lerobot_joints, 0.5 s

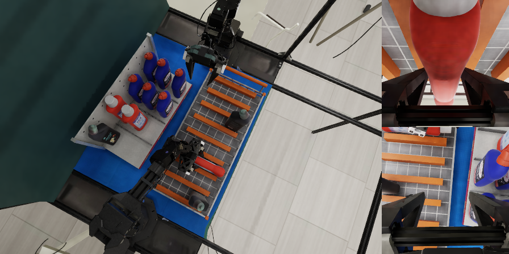R joints 5 -31 22 0 62 0, -23 -153 314, -4 61 -79, 100 8 1, 62. L joints -8 9 23 -35 59 -79, -155 111 90, -49 1 -87, -1 -100 -1, 41. Camera -139 164 1029, 9 -19 -98, -90 -44 0
{"right_j1.pos": 4.8, "right_j2.pos": -31.4, "right_j3.pos": 21.7, "right_j4.pos": -0.2, "right_j5.pos": 62.2, "right_j6.pos": -0.5, "right_grip.pos": 99, "left_j1.pos": -8.1, "left_j2.pos": 9.0, "left_j3.pos": 22.7, "left_j4.pos": -35.0, "left_j5.pos": 59.4, "left_j6.pos": -79.3, "left_grip.pos": 66}

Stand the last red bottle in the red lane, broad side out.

{"right_j1.pos": 4.8, "right_j2.pos": -31.4, "right_j3.pos": 21.7, "right_j4.pos": -0.2, "right_j5.pos": 62.2, "right_j6.pos": -0.5, "right_grip.pos": 99, "left_j1.pos": -5.5, "left_j2.pos": -0.5, "left_j3.pos": 18.7, "left_j4.pos": -28.4, "left_j5.pos": 65.7, "left_j6.pos": -75.0, "left_grip.pos": 0}
